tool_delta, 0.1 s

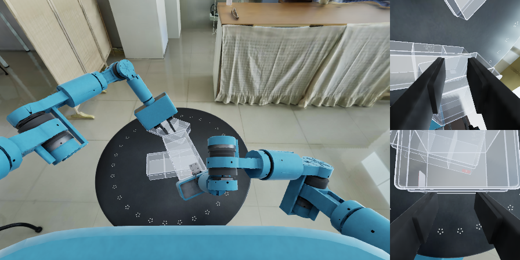R -1 599 290, -18 87 45, 91 -2 40, 42. L -103 593 505, 44 88 -20, 85 -34 40, 23. Base. Head 0 50. Camera 730, 0 75 66, 100 0 0

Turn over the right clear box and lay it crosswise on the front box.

R501500503499499500501 L500501504500501502499 B500500500
